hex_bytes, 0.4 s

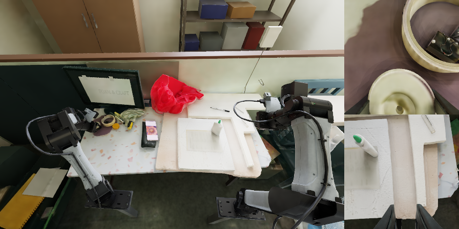R 377 496 370, 2 89 46, 100 1 -5, 21. L -503 797 569, 21 82 54, 94 -2 -34, 49. Camera 814, 1 76 65, 100 -1 0

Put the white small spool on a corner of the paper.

800800800800800800C798597F87948008008008E0
